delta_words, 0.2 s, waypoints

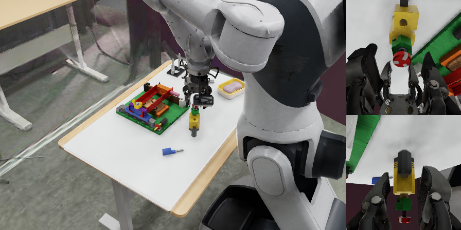R 94 822 1055, -2 86 -50, 100 0 -5, 40. L 90 760 980, -1 100 -1, -100 -1 -1, 54. Camera 883, 0 64 77, 100 0 0

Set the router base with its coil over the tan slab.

R left 1 up 5 away 5 tipaway 0 open 1 L up 6 away 1 tipaway 0 open 1
